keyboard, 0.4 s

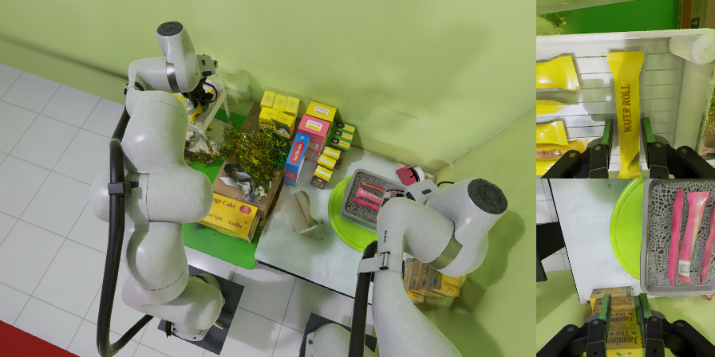R 378 809 145, 0 100 0, 39 0 92, 35. L -254 897 633, 1 100 0, 90 0 -43, 36. Camera 1134, 0 93 36, 100 0 0

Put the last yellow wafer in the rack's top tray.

R> x1 L> a3 r62 s6 x1
